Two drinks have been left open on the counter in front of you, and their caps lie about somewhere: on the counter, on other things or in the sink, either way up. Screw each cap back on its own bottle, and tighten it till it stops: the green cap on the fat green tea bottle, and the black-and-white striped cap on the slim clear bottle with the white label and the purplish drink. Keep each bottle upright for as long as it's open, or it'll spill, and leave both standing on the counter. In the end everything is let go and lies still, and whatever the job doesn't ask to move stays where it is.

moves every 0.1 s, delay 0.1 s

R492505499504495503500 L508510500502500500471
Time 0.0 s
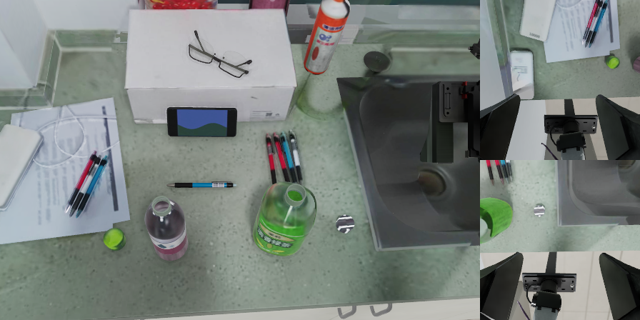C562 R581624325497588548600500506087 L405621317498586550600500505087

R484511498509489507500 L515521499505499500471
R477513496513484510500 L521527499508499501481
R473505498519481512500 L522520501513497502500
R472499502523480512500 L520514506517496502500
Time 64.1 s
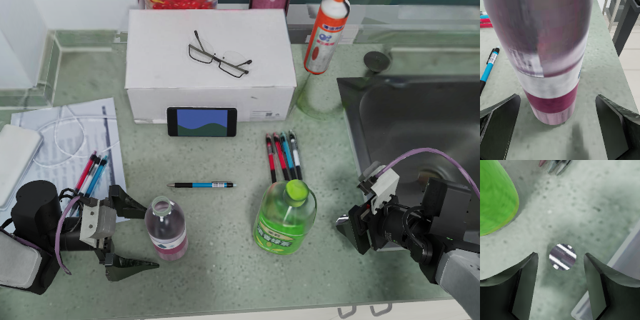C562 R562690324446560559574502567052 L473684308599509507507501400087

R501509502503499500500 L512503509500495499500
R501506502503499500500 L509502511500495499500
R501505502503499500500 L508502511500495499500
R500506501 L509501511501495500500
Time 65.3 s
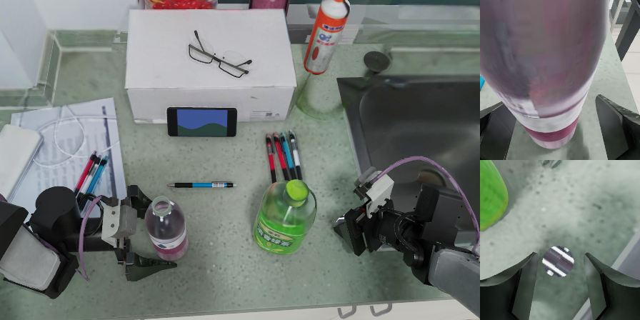C562 R562696325446559560574500567052 L480685309599509509509499400087

R499501498 L501501508501497500500
L501499506
L501499503
hold
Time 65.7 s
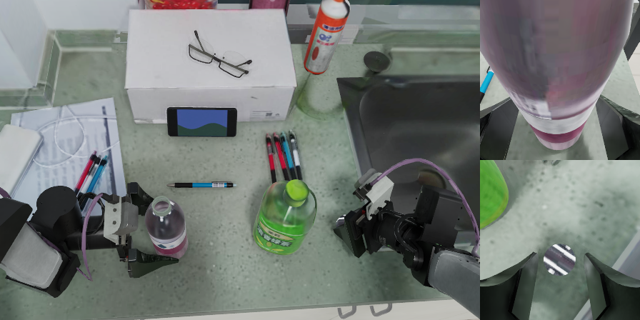C562 R563696325446559560574500567052 L480685311599508512512500401087

hold
hold
hold
hold
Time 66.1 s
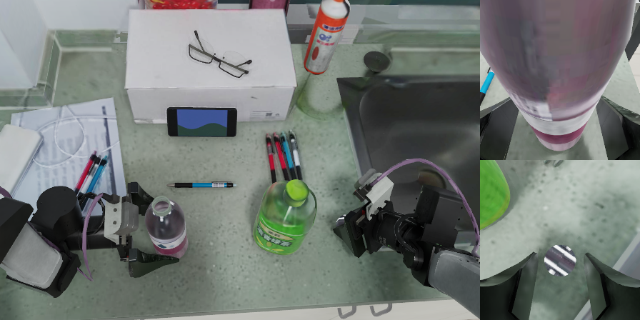C562 R562696325445559560574500567052 L480685311599508512512500401087

R500500500500500500460 L500501499500500500460
R501500500500500500460 L500501499500500500460
R500500500500500500463 L500501500500500500460
R500500500500500500468 L500501500500500500460
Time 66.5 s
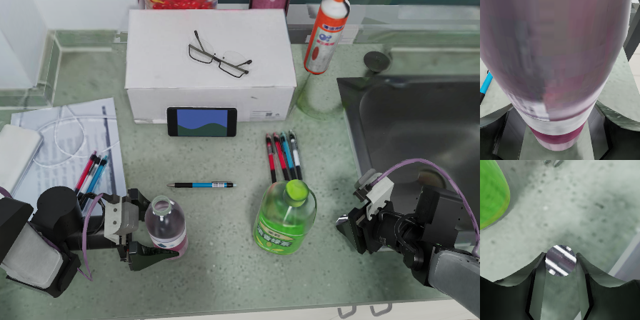C562 R562696325445558560574500567032 L481685311599508512512500401063

R500500500500500500468 L500501500500500500460
R500500500500500500468 L500501500500500500460
R499486495500499500490
R499472490500497500490
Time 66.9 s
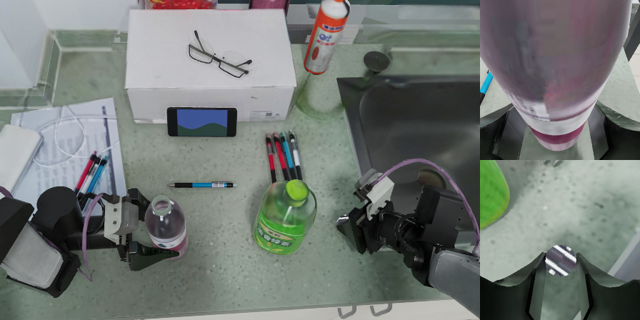C562 R562696325445559560574500567032 L481685311599508512512500401063

R499459487500496500490
R495454483500493500490
R489459474498490500490
R483467464495488501490
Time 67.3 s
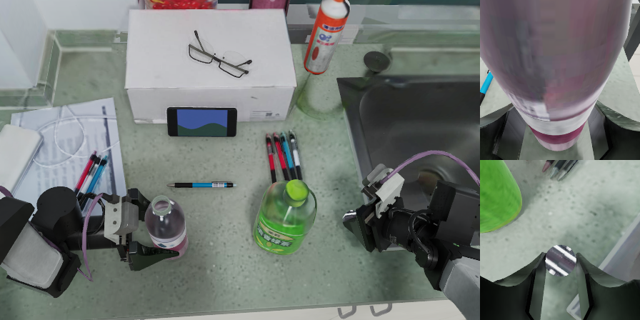C562 R562685323444557560571496570032 L481685311599508512512500401063

R479471459494486501490
R476471459495484501490
R474470458496483501490
R477477466496486501490
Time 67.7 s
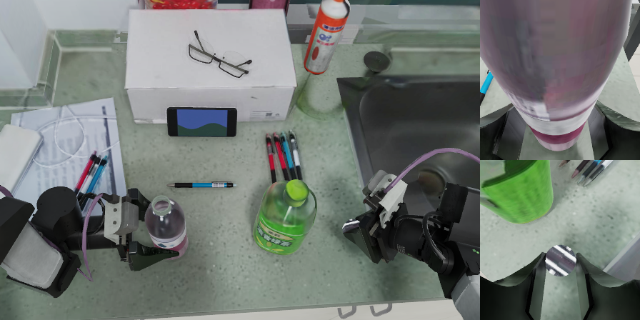C562 R559677315438558554564497577032 L481685311599508512512500401063

R476476467496486500490
R473474468496485500490
R469468466497484500490
R478473473498488500490
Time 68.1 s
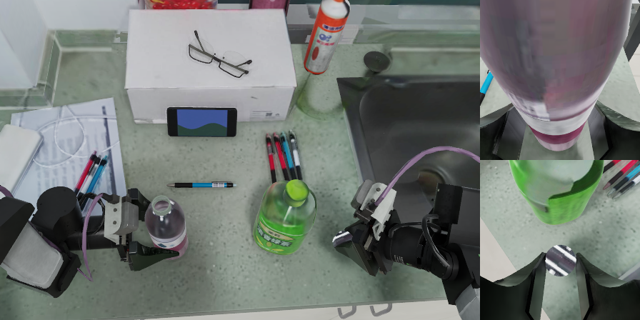C562 R550670306430559541550498587032 L481685311599508512512500401063

R476475476498489500490
R473475478497489500490
R465470478497486500490
R478474485498492499490
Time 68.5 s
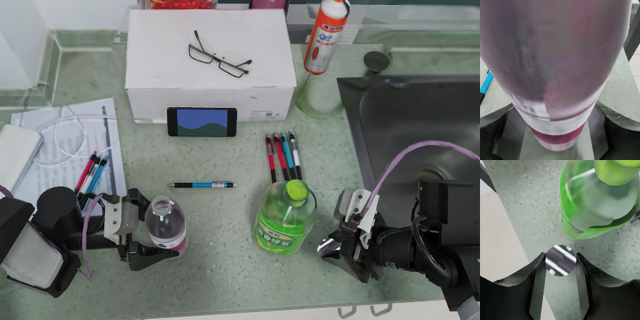C562 R541663300424558529534498594032 L481685311599508512512500401063

R478477491497494498490
R475480495496494497490
R466476496497490497490
R477481500498494497490
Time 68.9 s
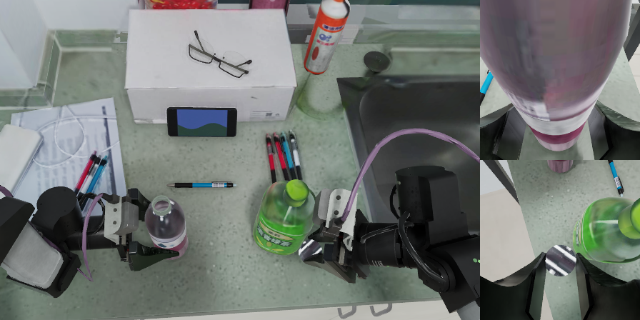C562 R531655297420557517520498598032 L481685311599508512512500401063

R477481506499495498490
R473480510501494499490
R463475512502490499490
R472480510502493500490
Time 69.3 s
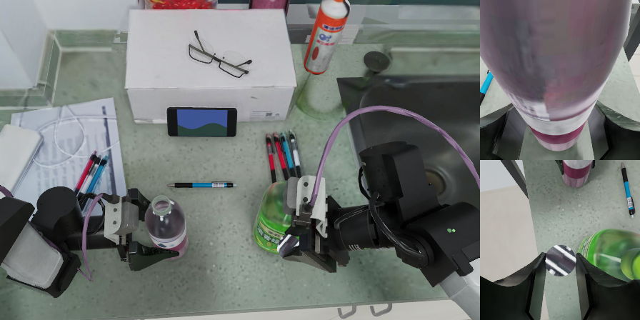C562 R522652298420559505508502600032 L481685311599508512512500401063

R472480512502493500490
R470479513502492500490
R462476515502488500490
R471482509502490500490
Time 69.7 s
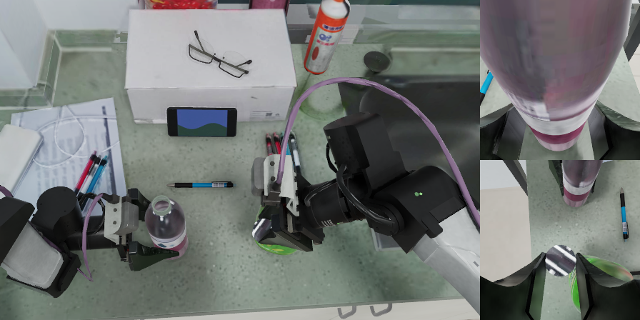C562 R511647303419559498498501600032 L481685311599508512512500401063

R473483506501489500490
R471483505500487500490
R465480507500485500490
R473485503499487500490
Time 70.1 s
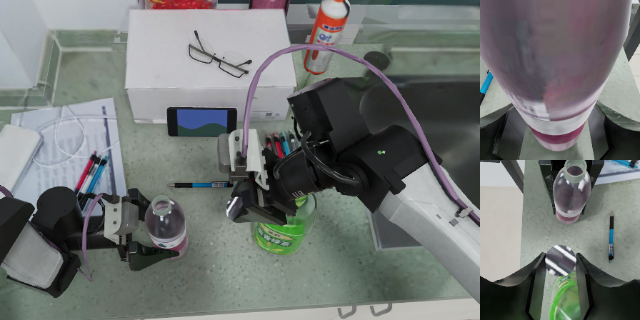C562 R501643309420559491488499599033 L481685311599508512512500401063

R479488498498488499490
R483488495498489499490
R482488496498490499490
R485491494498491499490
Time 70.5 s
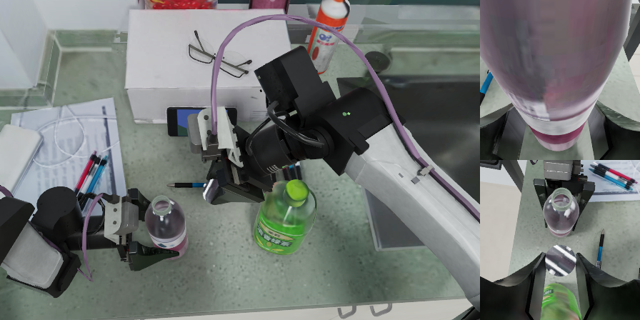C562 R493640314420558483478498597033 L481685311599508512512500401063

R489493493497492498490
R491493492497493498490
R492493491497494499490
R493494490497494499490
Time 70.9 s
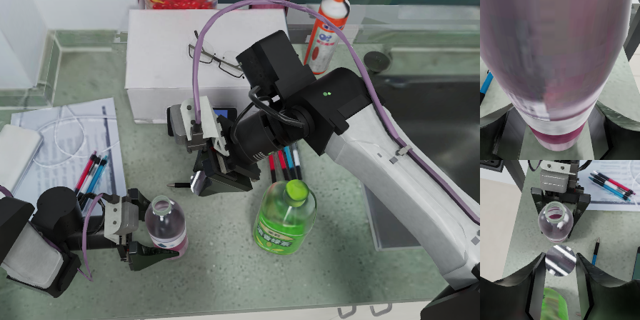C562 R489638316422558479472497596033 L481685311599508512512500401063

R493494491497494499490
R492494492497494499490
R494496491497495498490
R497497489497496498490
